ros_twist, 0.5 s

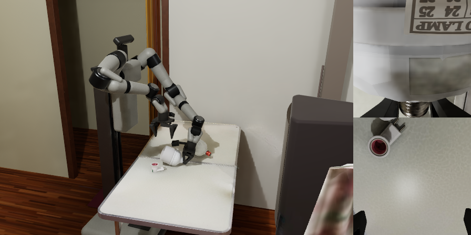R 314 -193 236, 2 -3 -100, 100 -4 2, 89. L 386 -49 26, -27 -11 -96, -25 97 -4, 27. Camera 922 -1650 914, -32 88 -34, 94 35 0

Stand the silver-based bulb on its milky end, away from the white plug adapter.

right_twist: {linear: {x: 0.000, y: 0.000, z: 0.000}, angular: {x: 0.00, y: 0.00, z: 0.00}}
right_gripper: {position: 0.089}
left_twist: {linear: {x: 0.001, y: -0.002, z: 0.008}, angular: {x: 0.00, y: 0.00, z: 0.00}}
left_gripper: {position: 0.000}
